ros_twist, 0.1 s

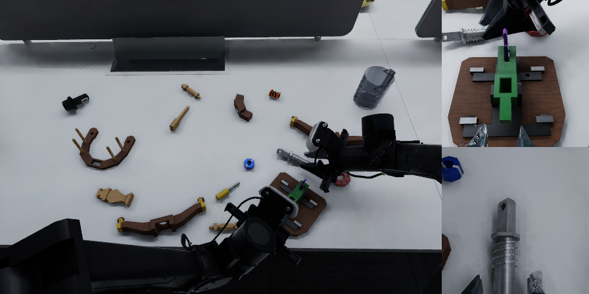R 399 -198 23, 37 67 -65, 88 -48 1, 34. L 241 -102 65, 64 -57 -51, -67 -75 0, 22. Camera 4 4 707, 54 2 -84, -1 -100 -3

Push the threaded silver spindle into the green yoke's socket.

right_twist: {linear: {x: 0.012, y: 0.017, z: -0.019}, angular: {x: 0.00, y: 0.00, z: 0.00}}
right_gripper: {position: 0.034}
left_twist: {linear: {x: 0.000, y: 0.000, z: 0.000}, angular: {x: 0.00, y: 0.00, z: 0.00}}
left_gripper: {position: 0.023}
